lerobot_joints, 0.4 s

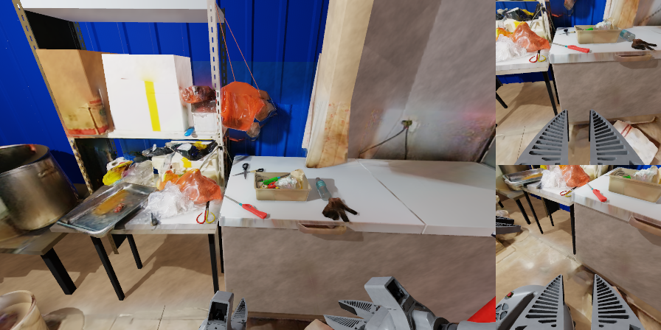R joints -101 -26 27 -157 12 -60 36, 336 -223 90, 57 37 -73, 54 -84 0, 53. L joints 99 3 29 -146 12 44 12, 377 47 70, 80 -14 -58, -17 -99 1, 37. Base. Camera 44 22 662, 90 -3 -44, -2 -100 1
{"right_j1.pos": -101.3, "right_j2.pos": -25.9, "right_j3.pos": 27.1, "right_j4.pos": -156.7, "right_j5.pos": 11.9, "right_j6.pos": -59.7, "right_j7.pos": 36.0, "right_grip.pos": 45, "left_j1.pos": 99.0, "left_j2.pos": 3.3, "left_j3.pos": 28.5, "left_j4.pos": -146.2, "left_j5.pos": 12.3, "left_j6.pos": 44.1, "left_j7.pos": 11.8, "left_grip.pos": 31, "forward.pos": 0.0, "left.pos": 0.0, "turn_left.pos": 0.0}

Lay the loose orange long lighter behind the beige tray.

{"right_j1.pos": -101.3, "right_j2.pos": -25.9, "right_j3.pos": 27.1, "right_j4.pos": -156.7, "right_j5.pos": 11.9, "right_j6.pos": -59.7, "right_j7.pos": 36.0, "right_grip.pos": 45, "left_j1.pos": 99.0, "left_j2.pos": 3.3, "left_j3.pos": 28.5, "left_j4.pos": -146.2, "left_j5.pos": 12.3, "left_j6.pos": 44.1, "left_j7.pos": 11.8, "left_grip.pos": 32, "forward.pos": 20.6, "left.pos": 0.8, "turn_left.pos": 0.6}
